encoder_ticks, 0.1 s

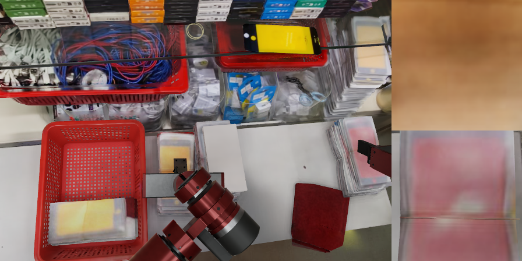R joints 142 -70 23 91 27 -82 -118, 502 -315 128, 52 0 -85, 0 -100 0, 78. L joints -118 -112 138 -61 -1 90 -47, 471 143 47, 15 -1 -99, -8 -100 0, 73. Camera 367 208 781, 29 -15 -94, -12 -99 12
3669,1247,2305,3084,2357,1113,706,78,703,769,3616,1358,2037,3067,1514,73

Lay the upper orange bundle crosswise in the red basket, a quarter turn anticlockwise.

3669,1247,2305,3084,2357,1113,706,78,703,769,3617,1358,2037,3067,1514,63
